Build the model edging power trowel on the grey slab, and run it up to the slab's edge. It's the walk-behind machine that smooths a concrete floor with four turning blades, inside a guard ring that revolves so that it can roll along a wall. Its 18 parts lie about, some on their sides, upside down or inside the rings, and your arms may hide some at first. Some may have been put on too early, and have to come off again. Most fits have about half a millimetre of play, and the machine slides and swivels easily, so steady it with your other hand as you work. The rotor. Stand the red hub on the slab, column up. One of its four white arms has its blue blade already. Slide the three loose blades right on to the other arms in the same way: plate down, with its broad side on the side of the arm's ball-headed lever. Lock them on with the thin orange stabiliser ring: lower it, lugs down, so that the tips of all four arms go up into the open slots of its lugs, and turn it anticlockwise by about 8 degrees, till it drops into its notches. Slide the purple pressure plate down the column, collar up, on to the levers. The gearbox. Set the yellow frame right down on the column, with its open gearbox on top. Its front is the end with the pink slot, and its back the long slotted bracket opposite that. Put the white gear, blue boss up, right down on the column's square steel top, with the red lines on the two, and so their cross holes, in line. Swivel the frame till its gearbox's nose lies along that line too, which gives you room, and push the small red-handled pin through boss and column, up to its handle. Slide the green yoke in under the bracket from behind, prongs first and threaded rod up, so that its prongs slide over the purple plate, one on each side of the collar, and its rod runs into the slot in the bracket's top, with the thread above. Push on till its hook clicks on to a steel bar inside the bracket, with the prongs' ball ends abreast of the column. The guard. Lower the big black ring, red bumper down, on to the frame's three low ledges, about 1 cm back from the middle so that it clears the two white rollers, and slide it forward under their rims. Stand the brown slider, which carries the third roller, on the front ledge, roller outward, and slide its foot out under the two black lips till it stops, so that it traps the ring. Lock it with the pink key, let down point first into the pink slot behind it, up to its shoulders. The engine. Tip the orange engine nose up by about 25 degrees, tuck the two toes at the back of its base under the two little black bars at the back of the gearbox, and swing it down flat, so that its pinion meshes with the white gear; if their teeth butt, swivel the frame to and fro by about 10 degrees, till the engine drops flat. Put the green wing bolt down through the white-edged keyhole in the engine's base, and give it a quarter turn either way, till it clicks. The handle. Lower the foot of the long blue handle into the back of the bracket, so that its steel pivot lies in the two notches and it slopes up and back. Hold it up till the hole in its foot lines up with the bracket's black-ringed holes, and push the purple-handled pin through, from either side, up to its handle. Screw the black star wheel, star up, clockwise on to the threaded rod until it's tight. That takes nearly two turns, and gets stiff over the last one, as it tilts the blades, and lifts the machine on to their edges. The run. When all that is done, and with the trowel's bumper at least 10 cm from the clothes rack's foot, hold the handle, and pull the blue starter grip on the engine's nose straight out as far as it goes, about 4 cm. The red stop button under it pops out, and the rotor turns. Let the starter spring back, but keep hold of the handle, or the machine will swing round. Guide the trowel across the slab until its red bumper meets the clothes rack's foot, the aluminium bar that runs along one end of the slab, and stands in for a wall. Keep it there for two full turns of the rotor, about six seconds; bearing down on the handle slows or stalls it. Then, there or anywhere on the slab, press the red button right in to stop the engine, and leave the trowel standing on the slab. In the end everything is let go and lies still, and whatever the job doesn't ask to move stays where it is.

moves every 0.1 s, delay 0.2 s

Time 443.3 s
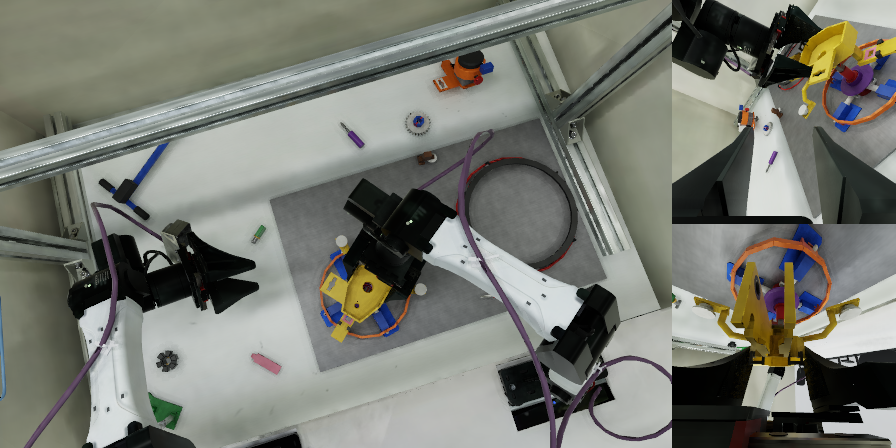C579 R515706264486597478584500446070 L467687267588532536496579439050

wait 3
R500501498
R500501497500499499490
R501501495499498499490
R501502494
R501501494
R501501494
R501502495
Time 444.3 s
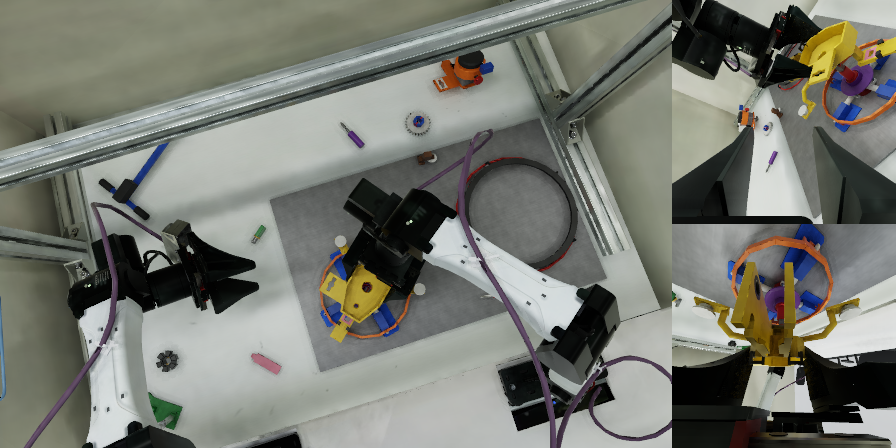C579 R515706264485596478584501446070 L467687267588532536496579439050

R501502495
R501502495
R501501496
R501501497
R501501497
R501501497
R501501498
hold
